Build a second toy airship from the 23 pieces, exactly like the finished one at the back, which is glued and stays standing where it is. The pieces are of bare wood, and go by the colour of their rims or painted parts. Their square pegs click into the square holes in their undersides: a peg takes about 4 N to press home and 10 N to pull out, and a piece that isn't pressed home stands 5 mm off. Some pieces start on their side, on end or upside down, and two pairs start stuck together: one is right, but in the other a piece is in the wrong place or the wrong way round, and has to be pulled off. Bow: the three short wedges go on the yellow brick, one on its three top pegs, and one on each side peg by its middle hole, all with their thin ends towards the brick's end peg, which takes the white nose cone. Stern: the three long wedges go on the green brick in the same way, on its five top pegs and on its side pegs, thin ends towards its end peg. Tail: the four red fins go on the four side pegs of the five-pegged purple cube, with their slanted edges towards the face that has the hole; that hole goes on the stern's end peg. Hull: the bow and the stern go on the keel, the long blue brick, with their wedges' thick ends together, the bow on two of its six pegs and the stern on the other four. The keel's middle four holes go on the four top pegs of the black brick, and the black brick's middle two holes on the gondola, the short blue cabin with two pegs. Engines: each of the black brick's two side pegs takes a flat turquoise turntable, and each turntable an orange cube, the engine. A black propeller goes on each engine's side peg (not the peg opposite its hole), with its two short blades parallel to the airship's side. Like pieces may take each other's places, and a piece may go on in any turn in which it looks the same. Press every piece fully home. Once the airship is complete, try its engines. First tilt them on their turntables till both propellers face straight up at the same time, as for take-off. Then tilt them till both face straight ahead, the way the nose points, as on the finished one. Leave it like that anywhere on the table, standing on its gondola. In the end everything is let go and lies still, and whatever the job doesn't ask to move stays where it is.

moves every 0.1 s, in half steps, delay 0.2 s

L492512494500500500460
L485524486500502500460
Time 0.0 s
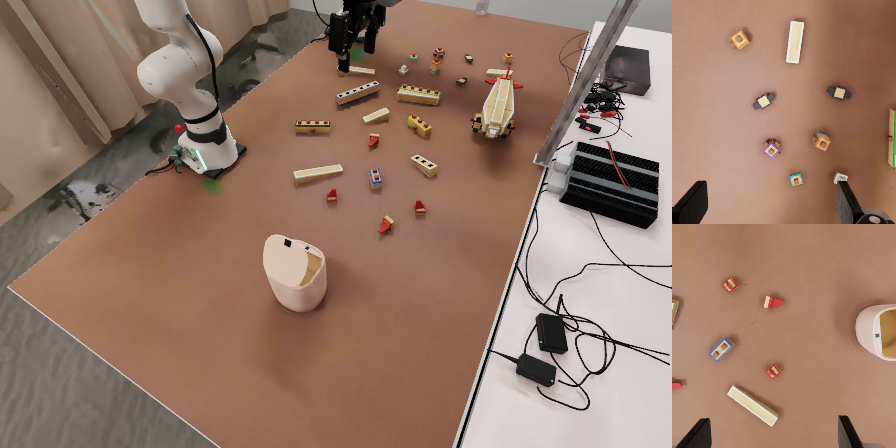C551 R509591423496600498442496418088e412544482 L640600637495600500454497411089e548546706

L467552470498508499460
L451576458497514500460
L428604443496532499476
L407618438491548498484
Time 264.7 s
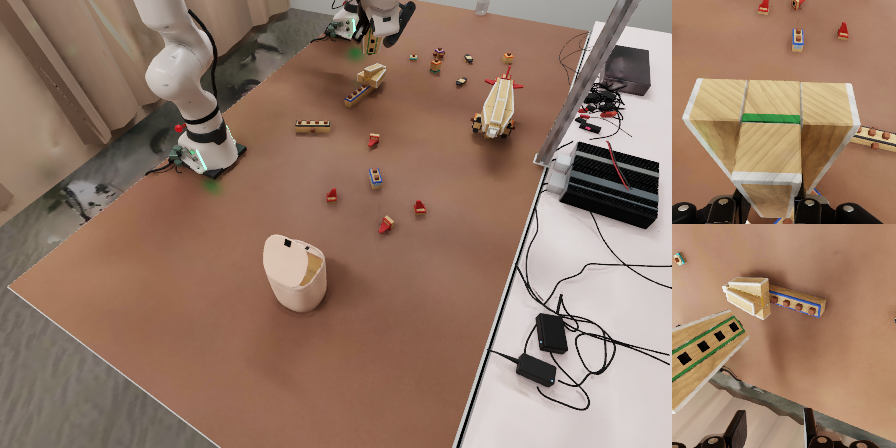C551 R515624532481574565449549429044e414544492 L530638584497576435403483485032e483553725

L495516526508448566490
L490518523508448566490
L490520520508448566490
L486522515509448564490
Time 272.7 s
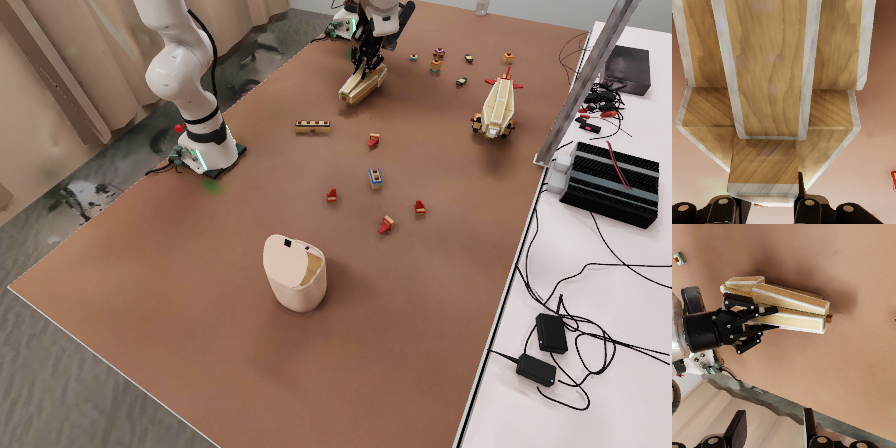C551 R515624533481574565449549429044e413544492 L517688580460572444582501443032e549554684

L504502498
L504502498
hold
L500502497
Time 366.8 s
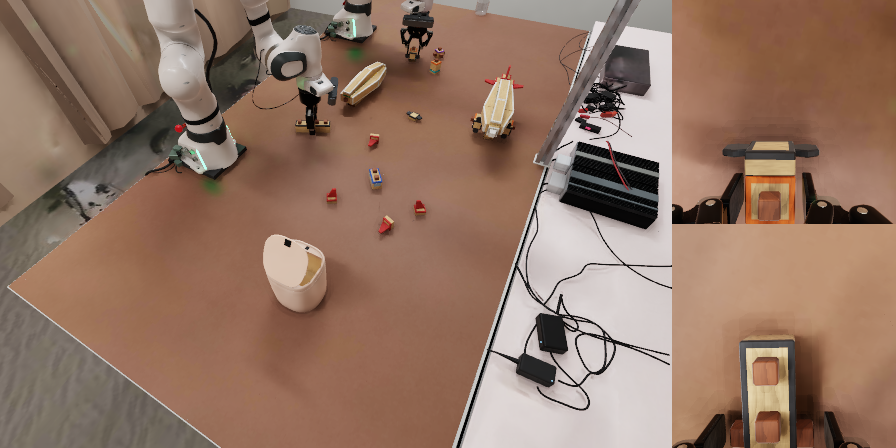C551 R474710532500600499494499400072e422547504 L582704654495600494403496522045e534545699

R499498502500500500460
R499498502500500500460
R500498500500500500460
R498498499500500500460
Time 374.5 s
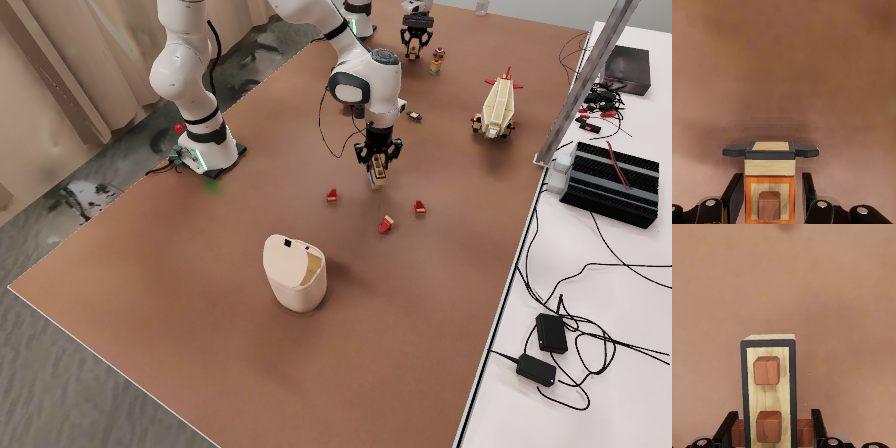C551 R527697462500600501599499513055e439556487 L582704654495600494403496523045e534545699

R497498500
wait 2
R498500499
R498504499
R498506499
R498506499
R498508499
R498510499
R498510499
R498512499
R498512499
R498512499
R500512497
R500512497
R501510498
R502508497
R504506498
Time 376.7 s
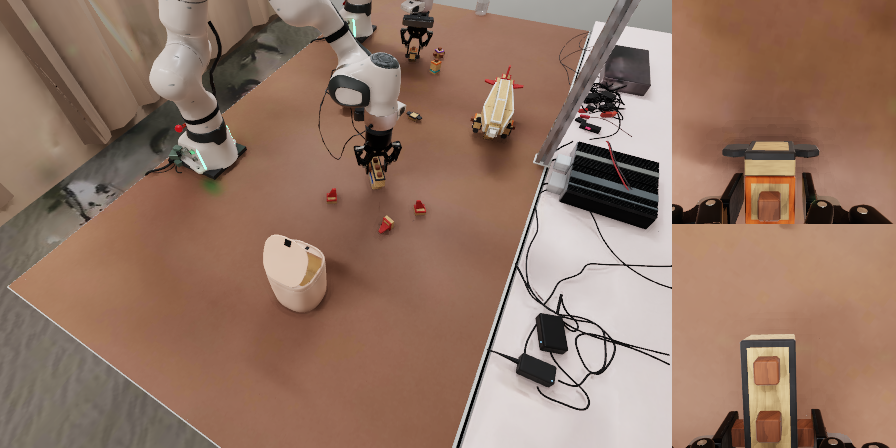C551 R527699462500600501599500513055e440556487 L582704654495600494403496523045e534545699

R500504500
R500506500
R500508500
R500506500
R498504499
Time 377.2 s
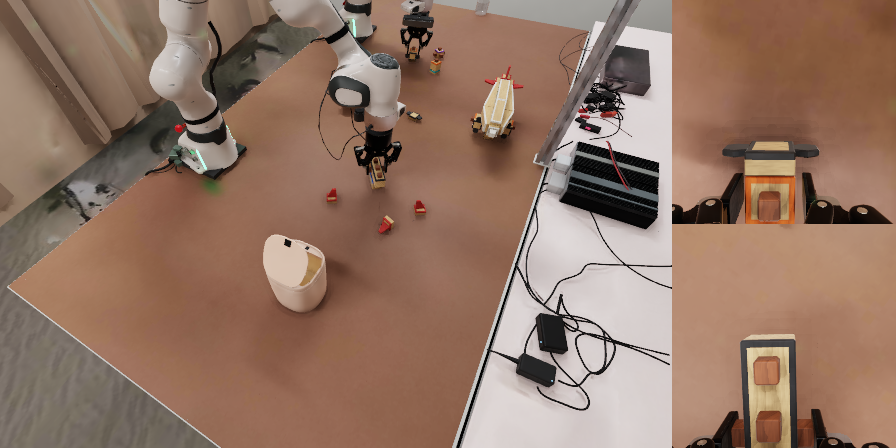C551 R527699462500600500599500513055e441557487 L582704654495600494403496523045e534545699

hold
hold
hold
R500508500
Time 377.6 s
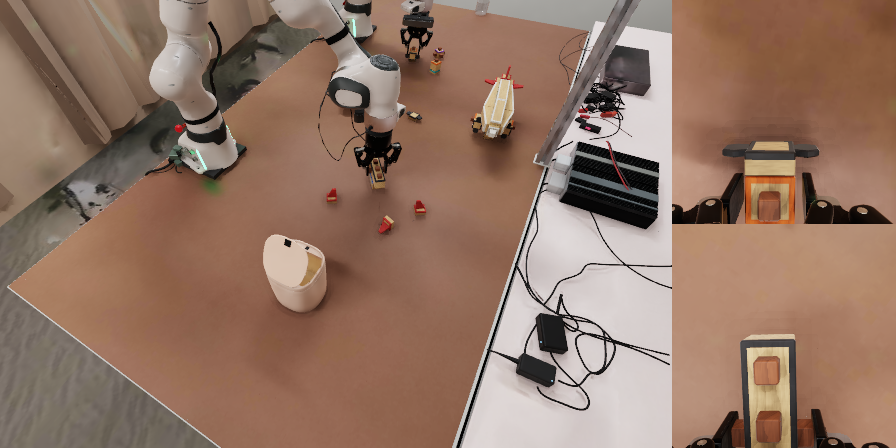C551 R527700462501600500599499513055e441557486 L582704654495600494403496523045e534545699

R497516500
R494522501
R492528501499498502490
R492534501499498504490
R489540502
R486544502
R486544502498500506490
R486540502
R487538500
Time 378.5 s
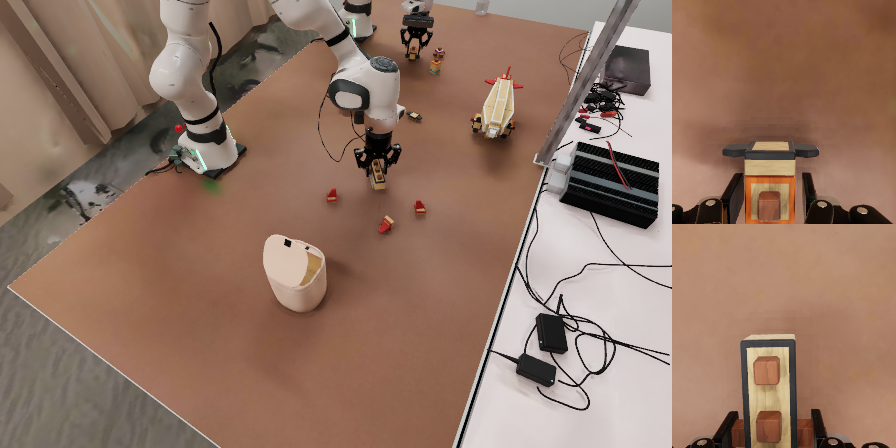C551 R527701462501600500599499513055e442558486 L582704654495600494403496523045e534545699

R490530500499500504490
R493520500
R496510499499500502490
R500500500
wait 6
R500500500500500500514
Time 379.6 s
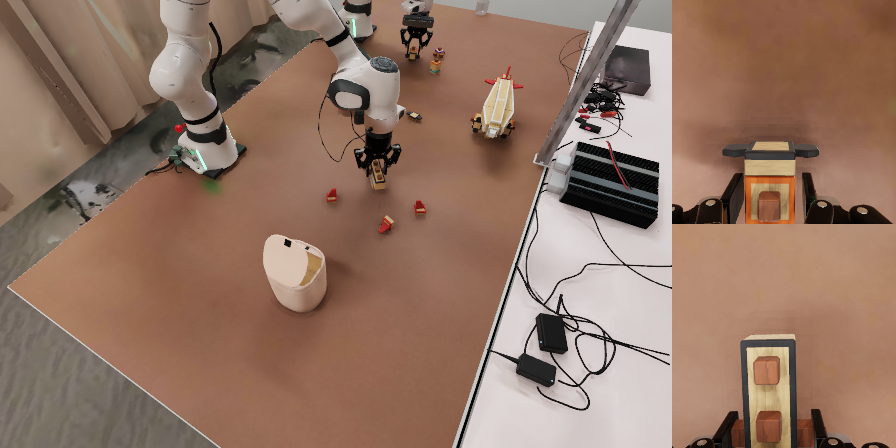C551 R527702462500600500599500513055e442558486 L582704654495600494403496523045e534545699

R500500500500500500512
R500500500500500500512
R500500500500500500506
hold
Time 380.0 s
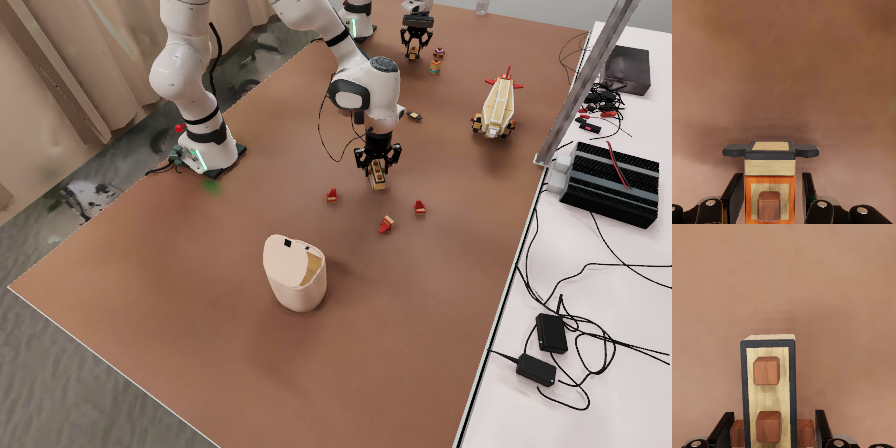C551 R527702462500600500599500513064e442558486 L582704654495600494403496523045e534545699

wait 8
R500484500
R500466500
R501426506
R500388510
R520376560500488500483
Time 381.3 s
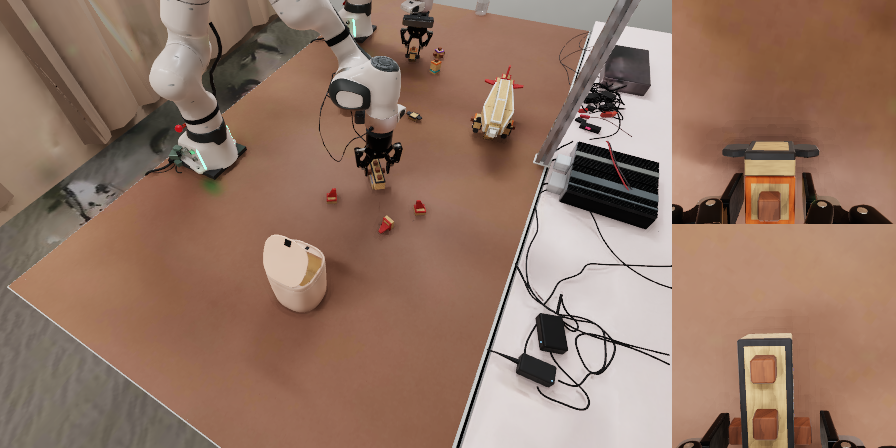C551 R528701462500600500599500513066e441557487 L582704654495600494403496523045e534545699

R538380606501476498483
R556410652501466498485
R566442672500460500500
R573468672499460502500
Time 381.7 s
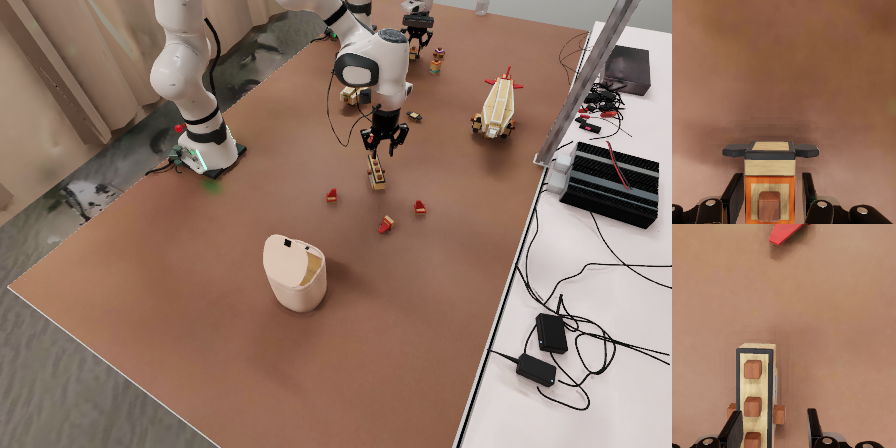C551 R533685470501600500598499521049e436553489 L582704654495600494403496523045e534545699

R578484666500460503500
R587498660500460503500
R592508657500460503500
R596518659499458502500
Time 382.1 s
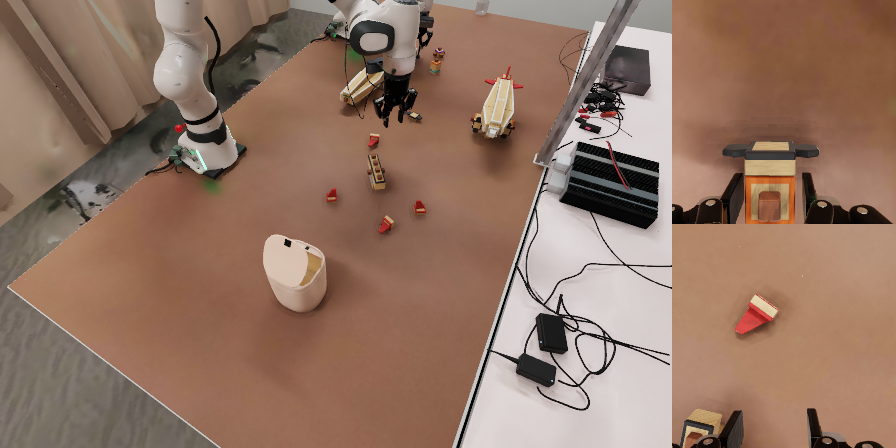C551 R543678498501600500591499541049e437554495 L582704654495600494403496523045e534545699

R597524660499456502500
R598534663502454501500
R599540662502452501500
R588560633502458501500
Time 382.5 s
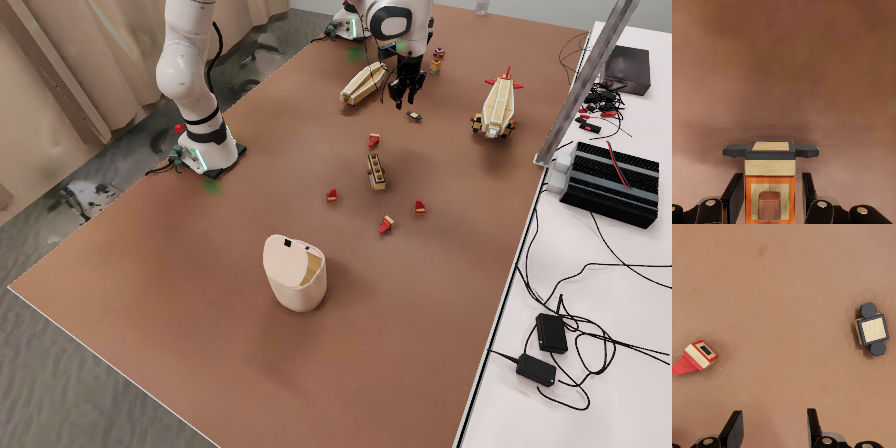C551 R555679523501600500582499558049e447563502 L582704654495600494403496523045e534545699

R575578606500468503500
R553578562500478503500
R534570531502486501500
R522546511502490501500
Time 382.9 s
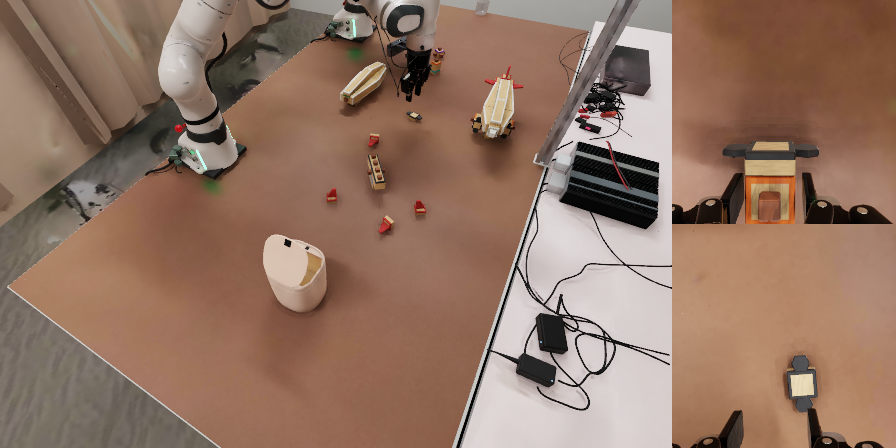C551 R565688543501600499571500571049e458576509 L582704654495600494403496523045e534545699

R515526504503492500500
R512506504504492498500
R512496504504492498500
R512494504504492498500
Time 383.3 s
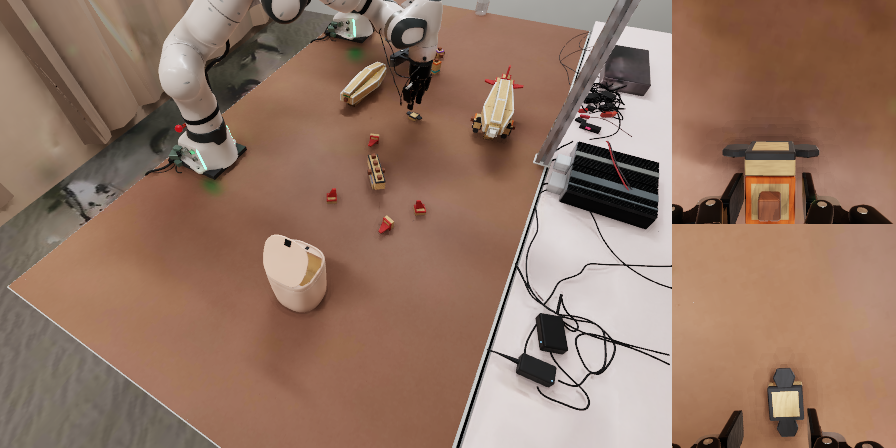C551 R568697545499600499569501572049e463584511 L582704654495600494403496523045e534545699

R509494504504492498500
R508496503504492498500
R508498503503492500500
R508498503503494500500
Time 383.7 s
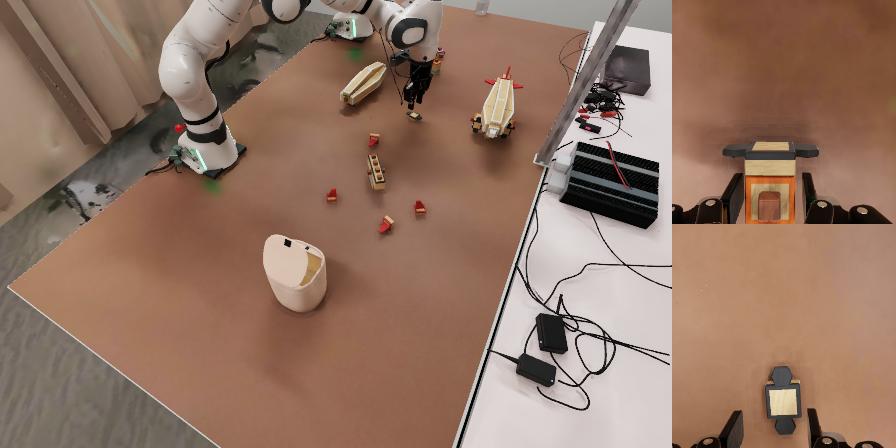C551 R568697545500600499569501572049e463584511 L582704654495600494403496523045e534545699

R505498504
R502500504
R501502506
R498504506
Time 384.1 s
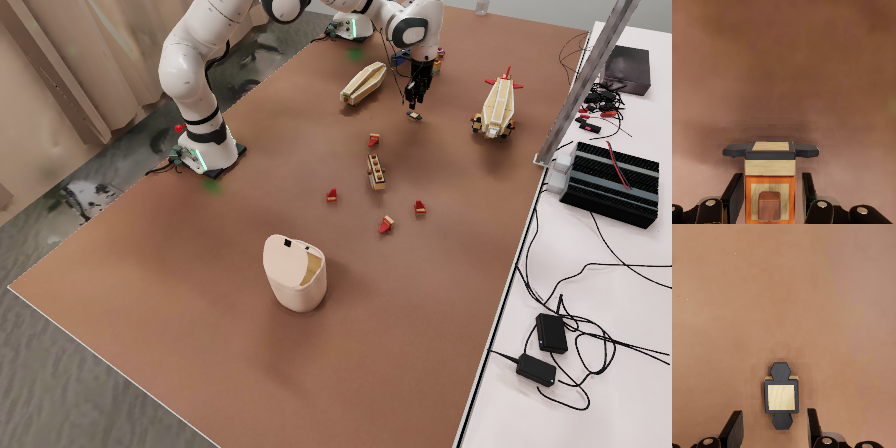C551 R569696545500600499567500574049e463584510 L582704654495600494403496523045e534545699

R499502504
hold
hold
hold
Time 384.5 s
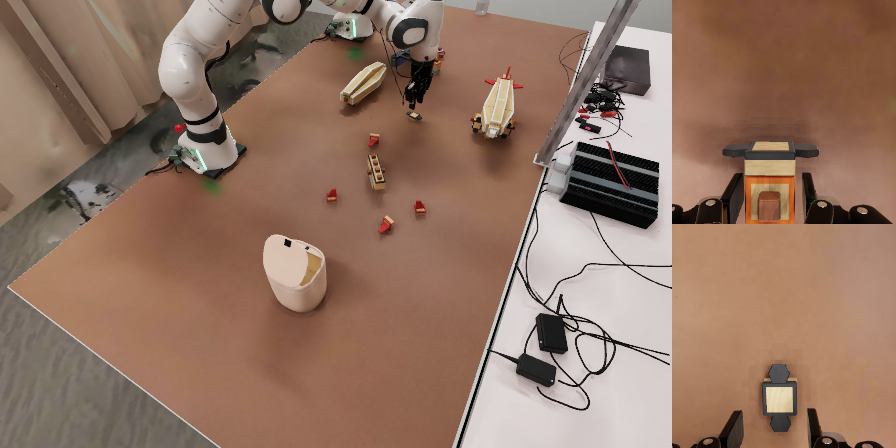C551 R569696545500600500567500575049e463585510 L582704654495600494403496523045e534545699

hold
R499516502
R499532502
R500546503
R502554501
R503552502
R504548501
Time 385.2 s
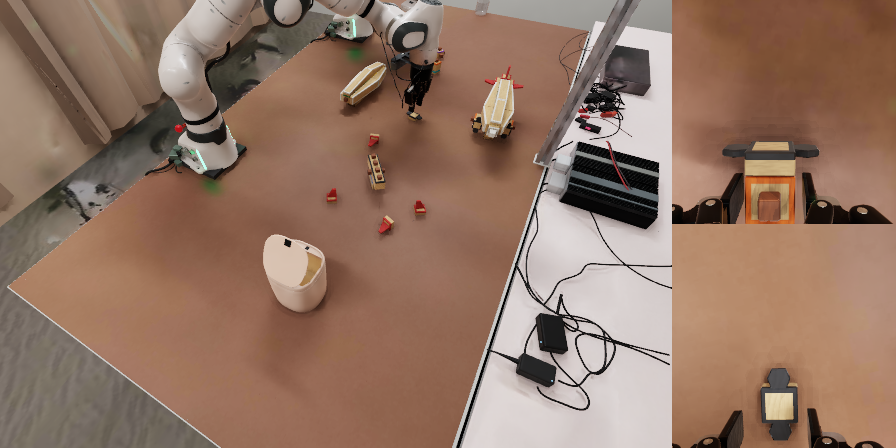C551 R569700546500600500567500575049e464586510 L582704654495600494403496523045e534545699

R506536499
R506526499
R506512499
R504504498
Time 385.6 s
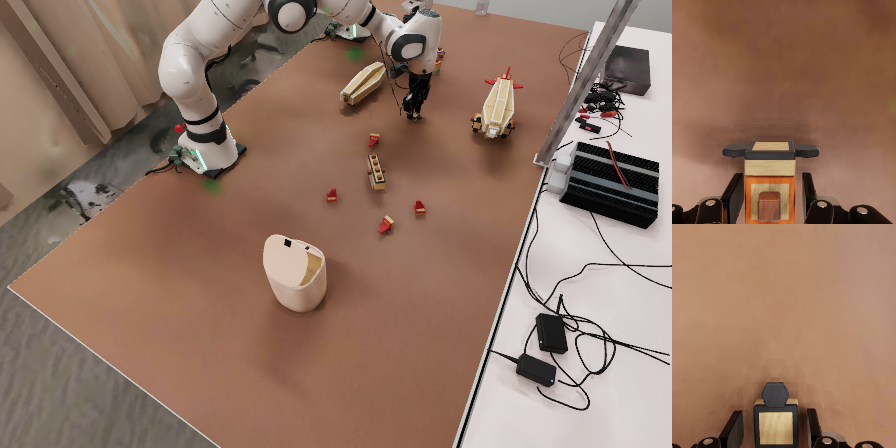C551 R569708546499600501567500574049e466590511 L582704654495600494403496523045e534545699

R504500498
R504498498
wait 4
R500500497498500499460 L500498500
R500500497498500499460 L500496500
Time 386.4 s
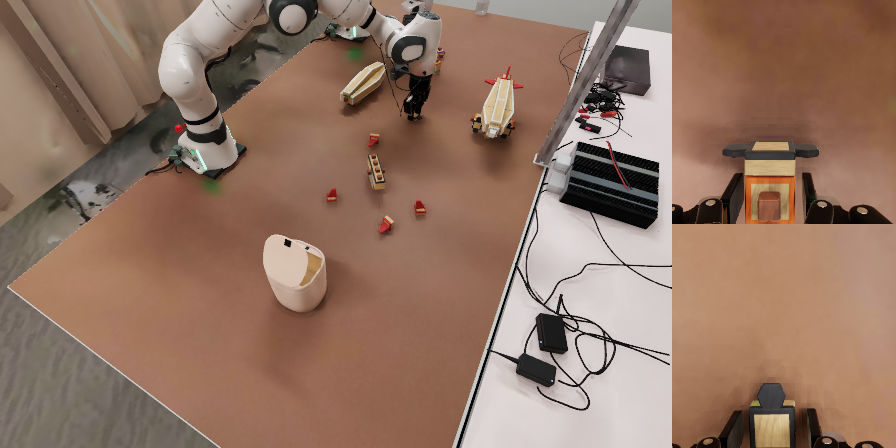C551 R569709546500600501567500574049e466591511 L582704654495600494403496523045e534545699

R500500497498500499460 L500492500
R498502496498500499469 L500488500
R498502496498500499469 L495482496
R498502496498500499469 L486476489495498504500
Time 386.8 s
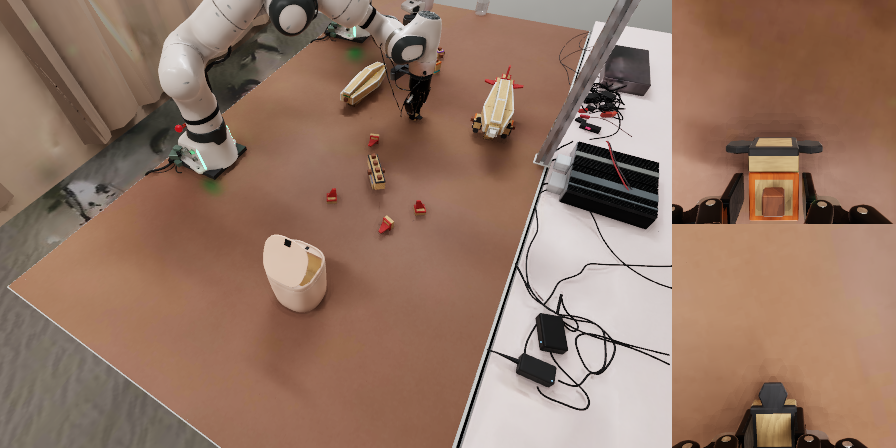C551 R569709546500600501567499574031e466591511 L583704655496600496403497523045e535545700

R498502496 L475464484491498508500
R497502498 L469454482487496510500
R495502496 L473434482484496511500
R495502496 L479416482484496508500
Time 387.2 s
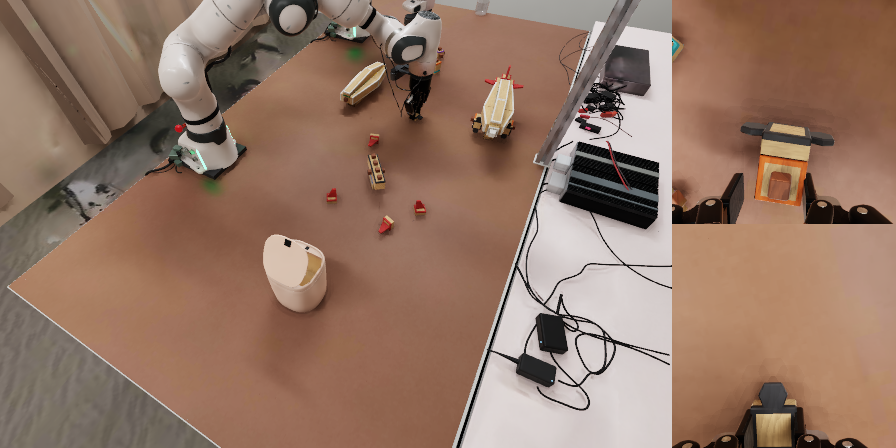C551 R570709546500600501567499574031e466591511 L585702656499600501403499524045e539544708

R495502496 L482416481485496506500
R495502496 L483422480486498505500
R495502496 L483440482488498503500
R495502496 L484456485492498501500
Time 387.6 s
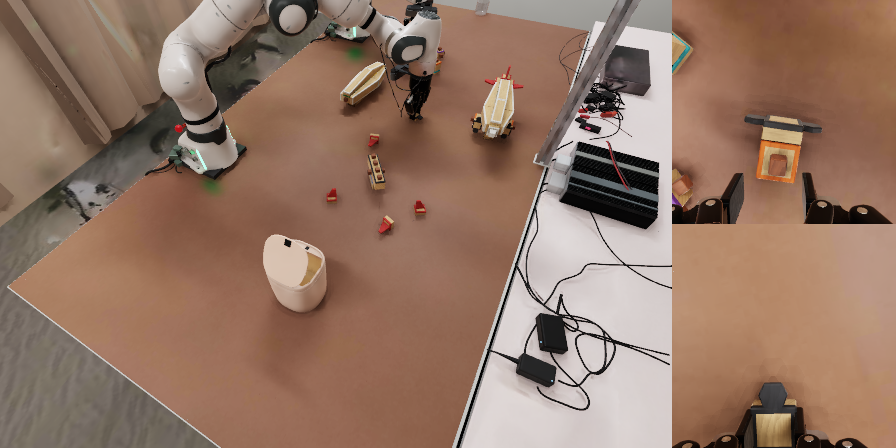C551 R570709546501600501567499575031e466591511 L585693657496600499403496523045e543544725

R495502496 L484472488493500500500
R495502496 L486482489
R495502496 L487486490
R495502496 L488488493
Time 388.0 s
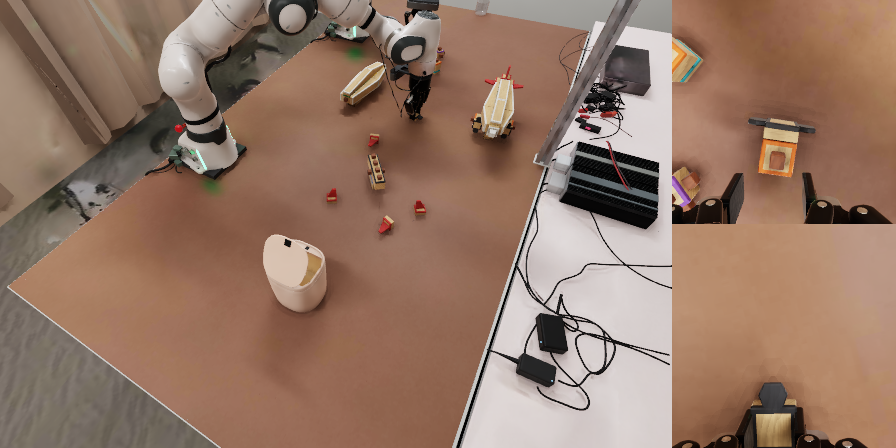C551 R570709546501600501566498575031e466591511 L584688656494600496403495523045e543544734

R495502496 L488488493
R494502498 L488488493
R494502498 L486488492
R496502499 L486490495
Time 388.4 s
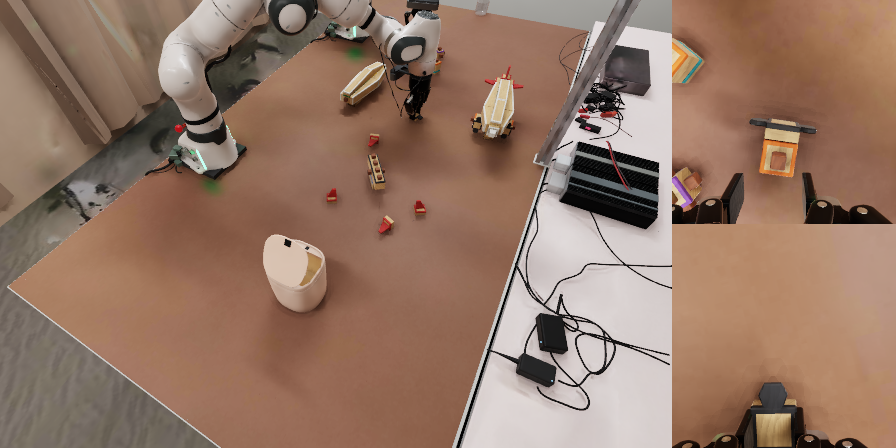C551 R570709546501600501567498574031e466591511 L584688655495600496403496523045e543545735

R496502499 L487496498
L489500502
L493504502
L499504502
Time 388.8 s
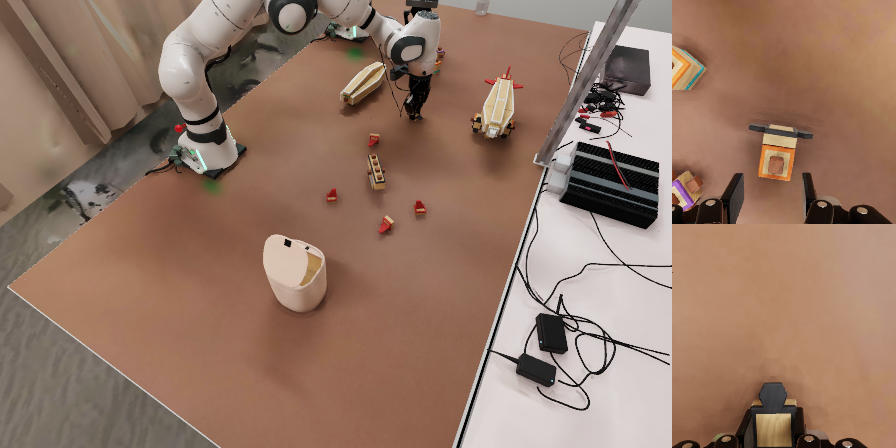C551 R570709546501600501567499574031e466591511 L583686654495600494403497523045e543545738

L502504501
L504502501
L506502499
L506502499
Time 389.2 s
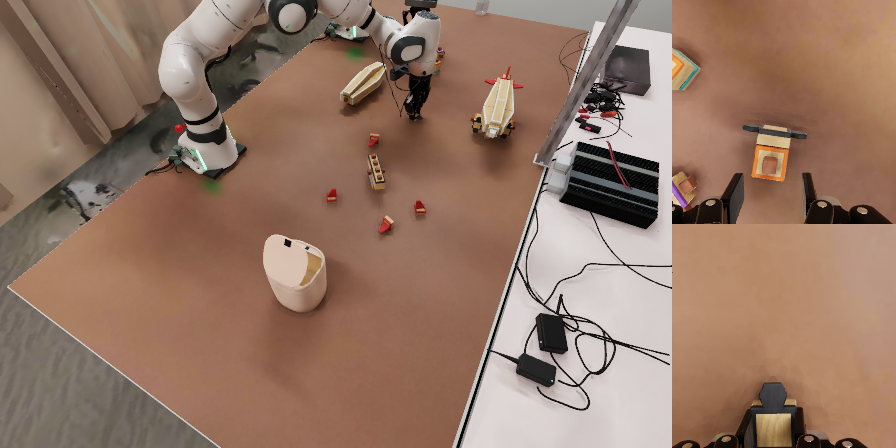C551 R570709546501600501567499574031e466590511 L582686655494600494403496523045e543545739

L504502501
L506502499
L506502499
L506502499
L506502499
L506502499501498498500e500498490
L508500499501494498500e497496488
L515498496502486497500e495496484
L522494494504478495500e491494478
L529492492504470495500e489492472
L536488489505464494500e485490464
L541488488505456494500e482488457
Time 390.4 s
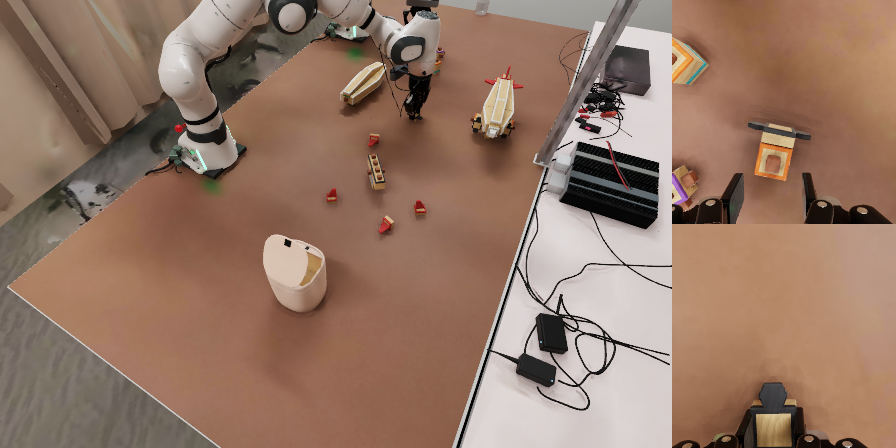C551 R569709546501600500567499574031e466590511 L583686654495600494401496516045e543545739

L542488484505450494500e482486451
L542488481506444495500e482486444
L541488478506438495500e481488438
L541490476504432495500e482488434
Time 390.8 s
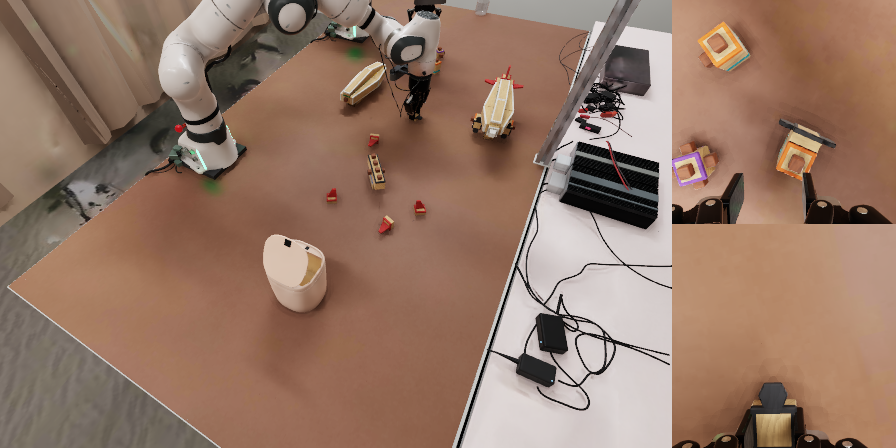C551 R569709546501600500567499574031e466590511 L589683653500600495400500494045e541544736

L542492474504430495500e483490430
L540494473502426497500e486492429
L538496469502424497500e490494427
L535498466500422497500e494496425
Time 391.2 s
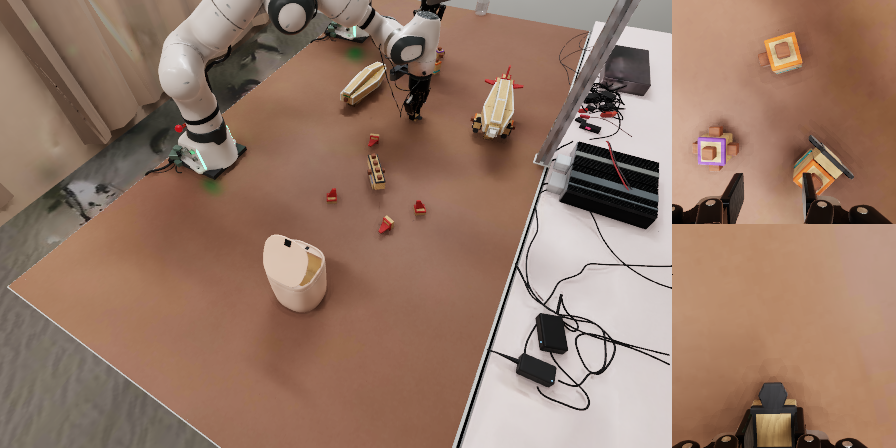C551 R569709546501600500567499574031e466590511 L594681651505600497408504460045e538543730

L532502461500420497500e496498425
L528506459498420499500e499500424
L524510455497420500500e505502424
L520514453496420502500e506506425
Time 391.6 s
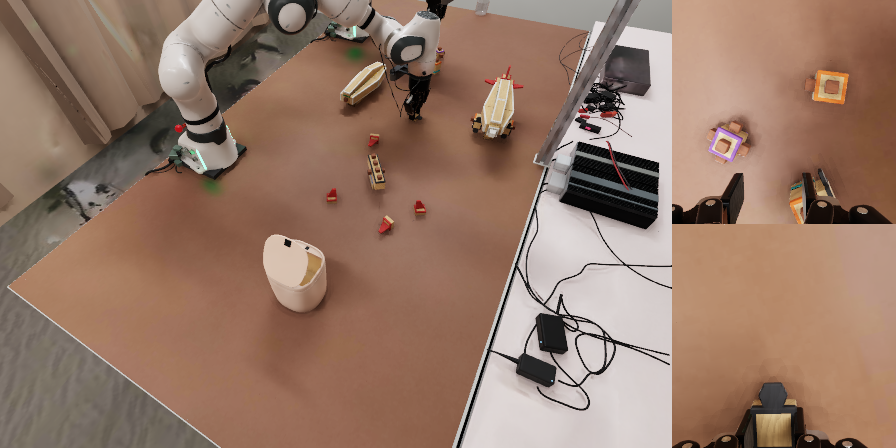C551 R569709546501600500567499574031e466590511 L599679647509600500432506427045e536542722

L516518452496420502500e511508426
L512522451495420504500e516510429
L508526449494422505500e518512433
L504528448494424505500e521512436
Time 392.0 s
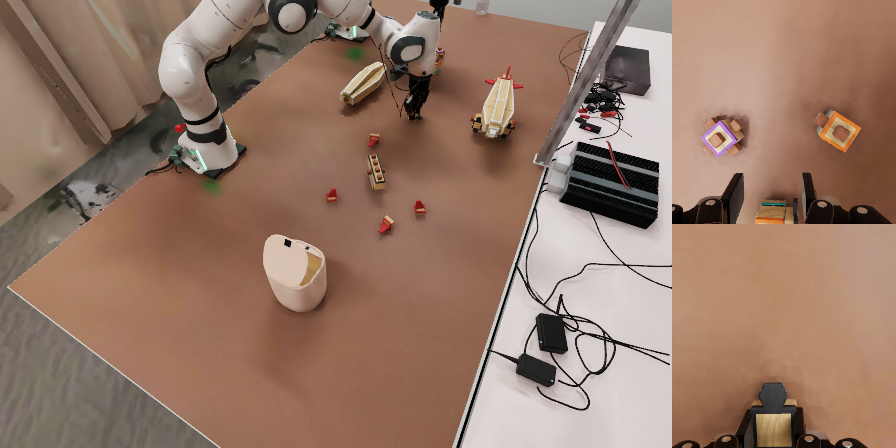C551 R569709545501600500567499574031e466590511 L602680642510599502467505406045e536542714

L500528447492428507500e523514440
L498528446494430508500e523516442
L495528446494434508500e524516448
L493528450493438510500e526516452
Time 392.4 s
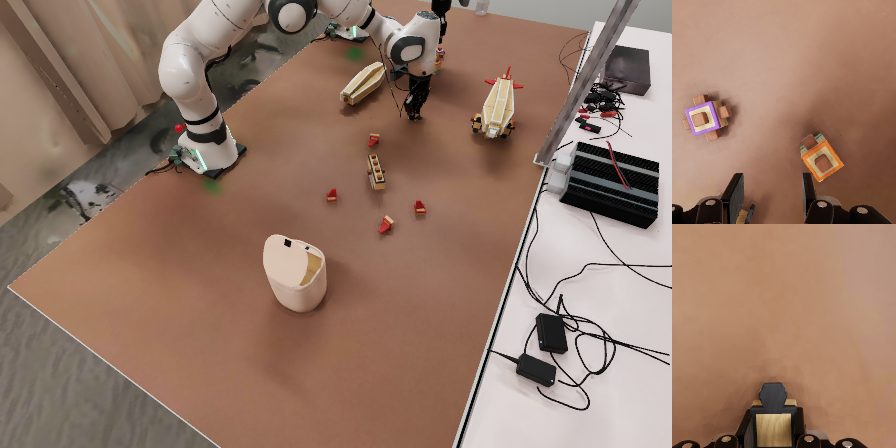C551 R569709545501600500567499574031e466590511 L603683636509600502506502400045e538544707

L490528453494442511500e527516458
L491526456494448511500e526516462
L490524457494454511500e525514466
L487522460494460511500e523514470
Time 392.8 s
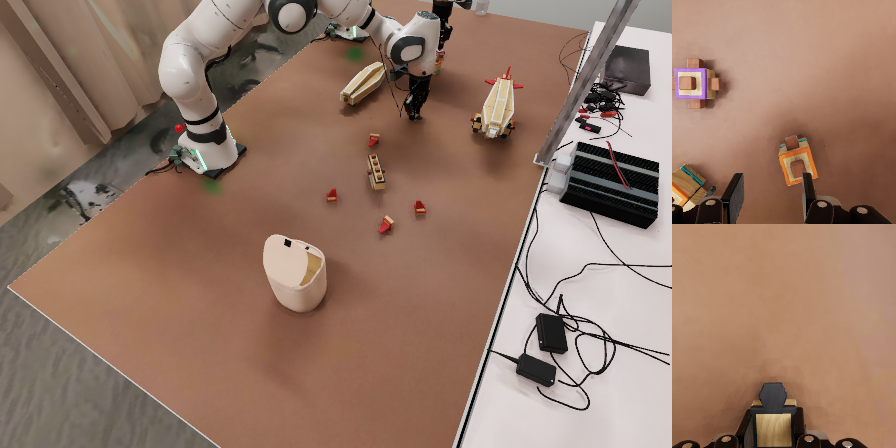C551 R569709545501600500567499574031e466590511 L602686631506600502536500407045e541545702

L486520465496466509500e519512474
L488518469496472509500e517510478
L489514474497480508500e513508482
L491510478497488508500e511506486
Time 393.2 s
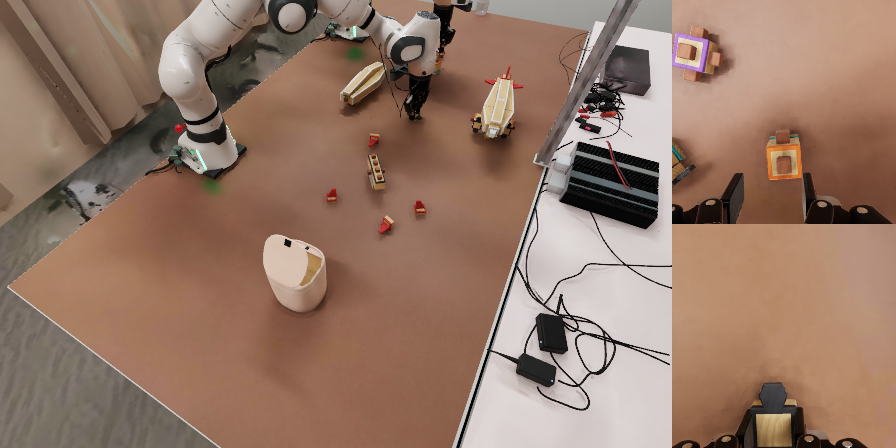C551 R569709545501600500567499574031e466590511 L601688627503600501554500416045e543546699

L492508481496494505500
L490508483496496505500
L489508484496496505500
L489508484498496506500
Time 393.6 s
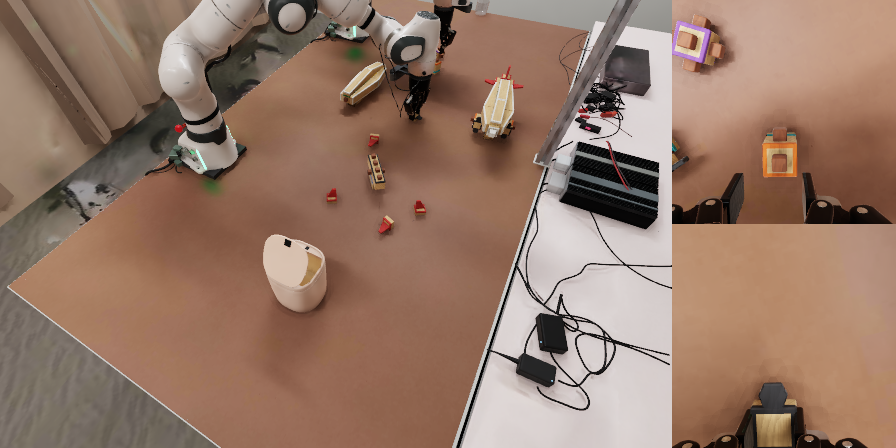C551 R569709545501600500567499574031e466590511 L601688626503600501558500418045e544547698

L492506487498498506500
L497506490
L501504496
hold
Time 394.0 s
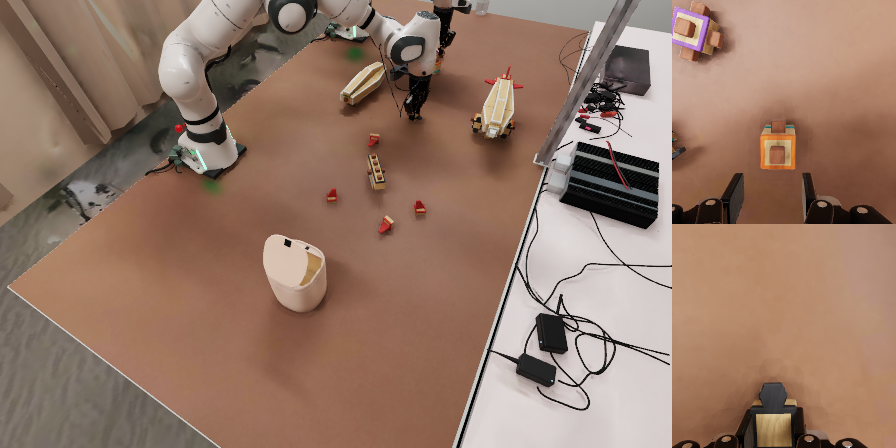C551 R569709545501600500567499574031e466590511 L600689625501600500560500420045e544547697

hold
L498496503
L498496503
L498496503
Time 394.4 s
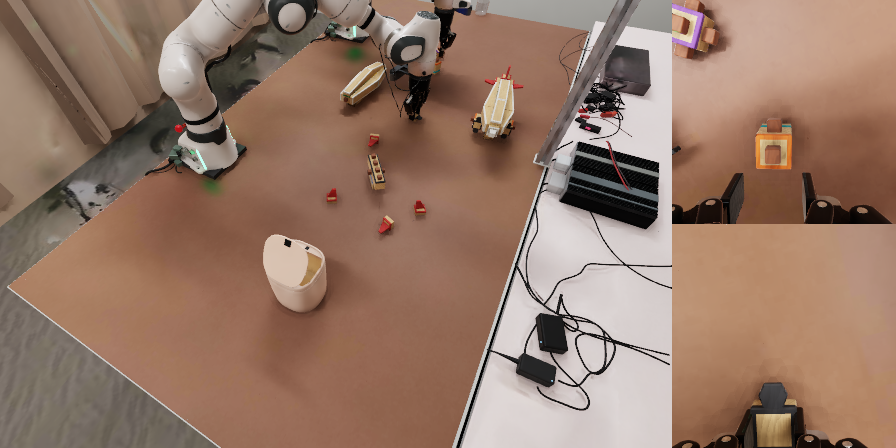C551 R569709545501600500567499574031e466590511 L600690624500600500560500420045e545548696

L498496503
L498496503
L498496503
L498496503
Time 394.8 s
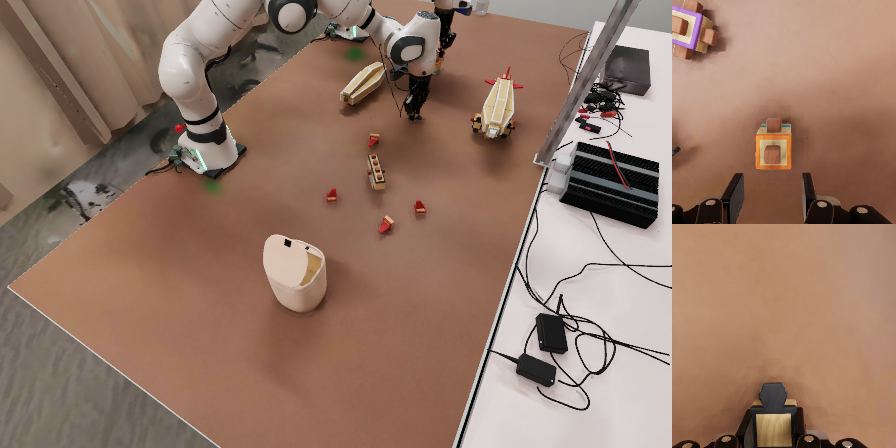C551 R569709545501600500567499574031e466590511 L600690624500600500559500419045e545548696

L498496503
L499496502
L502500504498498499505
L507504508498498499505
L512508511498498499505
R502500504 L515512514
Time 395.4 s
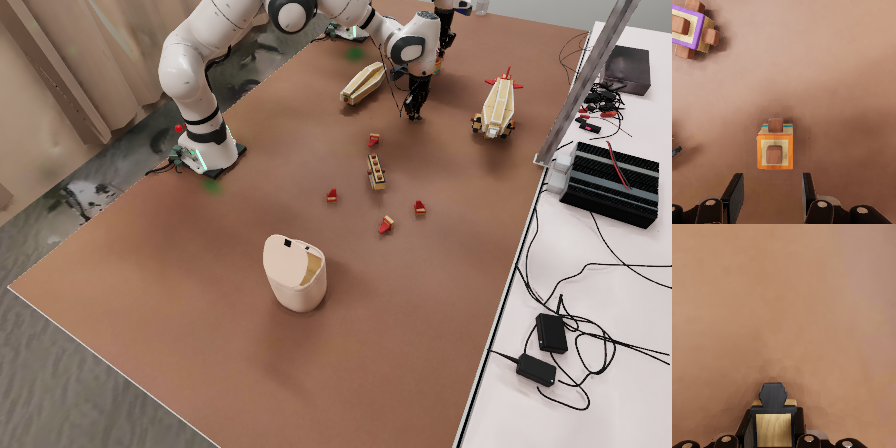C551 R569709545501600500567499574031e466590511 L600690624499600500559500419047e545548696

R502500504 L512516511
R502500504 L508520509
R502500504 L505534506
R502500504 L503548502
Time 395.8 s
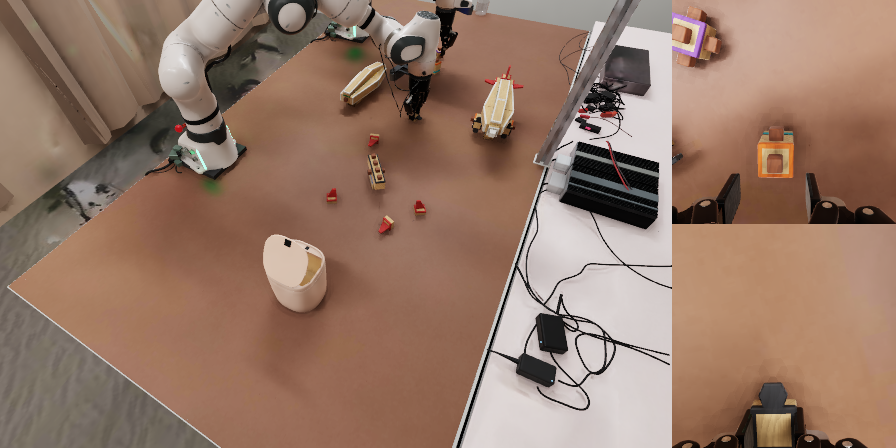C551 R569709545501600500567500574031e466590511 L602690626499600500560500420050e545548696

R502500504 L503560502
R502500504 L504570501
R502500504 L503570502
R502500504 L503566502
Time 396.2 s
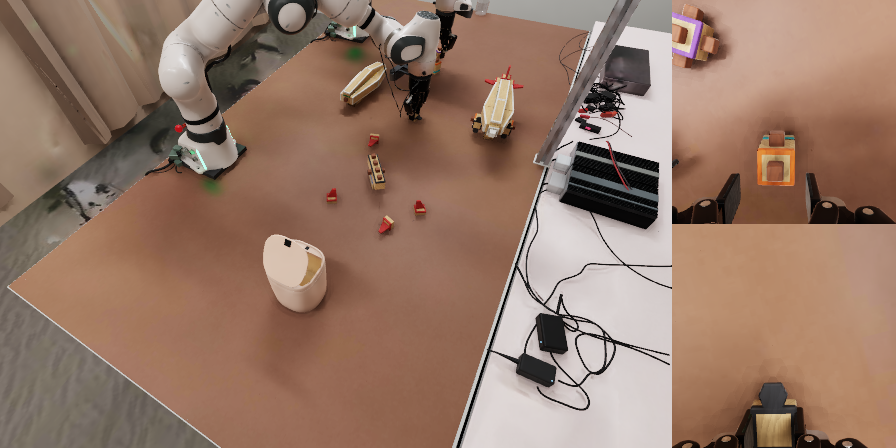C551 R569709545501600500567500574031e466590511 L602694626499600500560501420050e547549695

R502500504 L504554501
R502500504 L506542502
R502500504 L507528500
R502500504 L507520500
